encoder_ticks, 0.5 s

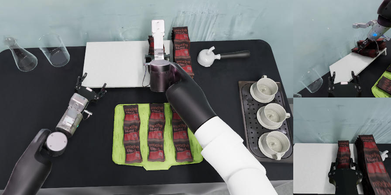R joints 58 -4 -50 -40 62 31 -39, 695 -7 100, 75 3 -66, 4 -100 0, 51. L joints -11 35 27 -82 -15 -6 1, 571 219 111, 94 -32 -12, -34 -87 -36, 69. Camera 149 1 862, 43 3 -90, 3 -100 -2
2712,1997,1476,1591,2749,2398,1607,51,1921,2443,2352,1116,1881,1975,2058,69

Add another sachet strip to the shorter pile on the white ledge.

2721,2009,1448,1579,2788,2397,1594,65,1921,2443,2352,1116,1881,1975,2058,69
